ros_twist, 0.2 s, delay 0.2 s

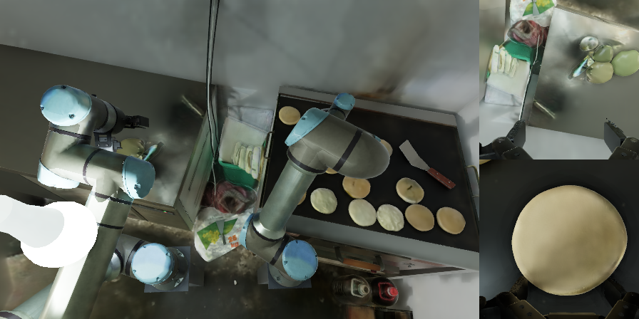R 562 -460 5, 0 0 -100, 17 -99 0, 88. L 375 294 434, 47 1 -88, -2 100 0, 88. Camera -84 -20 1094, 46 -3 -89, -2 -100 2

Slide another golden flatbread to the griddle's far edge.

right_twist: {linear: {x: 0.057, y: 0.003, z: 0.000}, angular: {x: 0.00, y: 0.00, z: -0.16}}
right_gripper: {position: 0.088}
left_twist: {linear: {x: 0.000, y: 0.000, z: 0.000}, angular: {x: 0.00, y: 0.00, z: 0.00}}
left_gripper: {position: 0.088}
